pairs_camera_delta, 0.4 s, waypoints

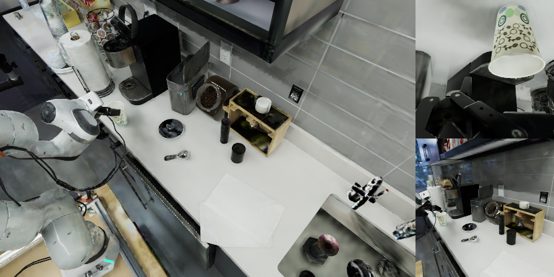R -443 -131 1072, 18 -14 97, -97 -18 16, 88. Camera 956, 0 -58 -81

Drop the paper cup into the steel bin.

position x=-39 y=+18 z=+11 rotation rx=+0.4 ry=-2.0 rz=-1.3
